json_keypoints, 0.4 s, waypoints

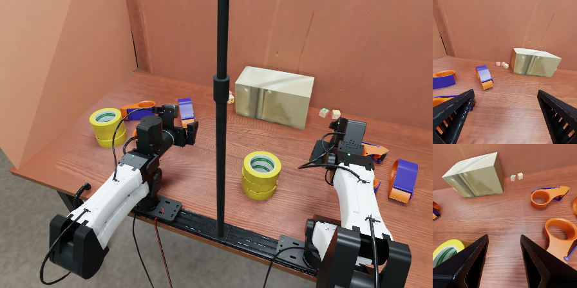R 256 -219 176, 79 15 -60, 4 -98 -19, 49. L 244 241 177, 99 -4 -12, -2 -99 10, 100. Camera -396 -123 733, 70 26 -67, 35 -94 0
{"right": {"points": [161.9, -236.7, 247.7, 254.9, -184.6, 182.6, 257.8, -252.7, 169.4]}, "left": {"points": [124.6, 245.1, 191.8, 242.2, 180.8, 183.2, 245.1, 300.5, 170.8]}}

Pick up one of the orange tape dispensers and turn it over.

{"right": {"points": [269.1, -274.5, 268.6, 317.1, -261.2, 155.7, 303.7, -317.1, 158.1]}}
